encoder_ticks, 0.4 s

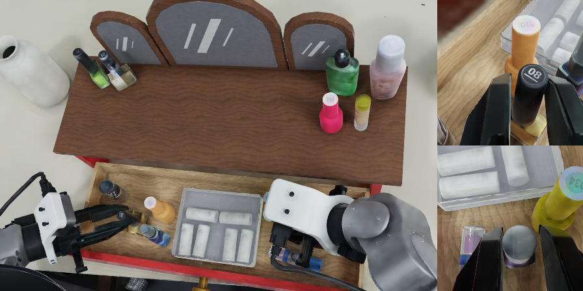R joints -23 -74 20 -24 38 28 49, 223 -116 68, 15 69 -70, 98 -22 -1, 17. L joints 4 51 6 -29 -32 22 -48, 223 108 78, 43 -80 -42, -88 -47 1, 16. Camera 95 -189 709, 34 25 -91, 9 -97 -23
1787,1203,2278,1773,2486,2369,2610,17,2092,2628,2117,1719,1685,2294,1499,16

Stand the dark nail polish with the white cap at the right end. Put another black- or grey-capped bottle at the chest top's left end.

1757,1130,2201,1724,2584,2442,2629,0,2080,2686,2219,1630,1570,2421,1518,0
